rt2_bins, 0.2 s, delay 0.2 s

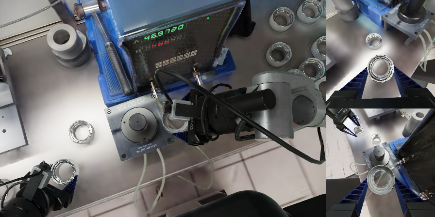R 308 -68 162, 25 58 -77, 91 -40 -1, 69. L 294 266 65, 47 -50 -73, -74 -68 0, 69. Camera 202 7 926, 19 -7 -98, -35 -94 0

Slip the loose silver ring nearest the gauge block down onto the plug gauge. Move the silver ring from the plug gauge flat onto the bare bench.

0 135 147 129 129 127 114 119 128 128 115 128 128 128 118
